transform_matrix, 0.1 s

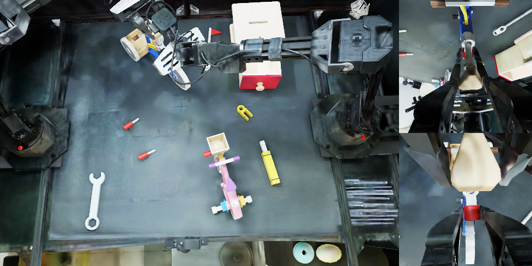R 205 56 136, 52 45 -73, 66 -75 0, 21. L 222 74 208, -36 -33 -87, 67 -74 0, 33. Camera -290 -27 914, 30 0 -95, -3 -100 -1
right matrix: 0.545 0.660 0.517 0.205 0.481 -0.751 0.452 0.056 0.687 0.003 -0.727 0.136; gripper: 0.021
left matrix: 0.648 0.670 -0.362 0.222 0.583 -0.742 -0.330 0.074 -0.490 0.003 -0.872 0.208; gripper: 0.033

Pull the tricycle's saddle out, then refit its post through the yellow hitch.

right matrix: 0.545 0.660 0.517 0.205 0.482 -0.751 0.452 0.056 0.686 0.003 -0.727 0.136; gripper: 0.000
left matrix: 0.645 0.677 -0.355 0.224 0.587 -0.736 -0.338 0.074 -0.490 0.010 -0.872 0.211; gripper: 0.000
